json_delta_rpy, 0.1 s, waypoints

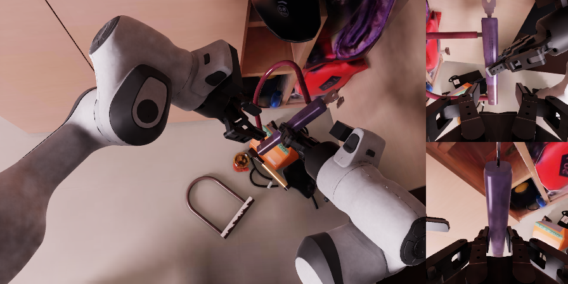R 422 -244 424, 70 34 -63, -10 -82 -56, 23. L 426 -165 473, -14 -71 -69, -96 -8 28, 51. Camera 186 -86 1098, 30 1 -95, 0 -100 -1

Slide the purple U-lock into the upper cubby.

{"right": {"position": {"x": -0.9, "y": -0.3, "z": -2.7}, "rotation": {"roll": -0.1, "pitch": 0.4, "yaw": -0.2}, "grip": 0.00}, "left": {"position": {"x": 1.2, "y": 9.2, "z": -16.2}, "rotation": {"roll": 1.5, "pitch": 1.1, "yaw": -0.1}}}
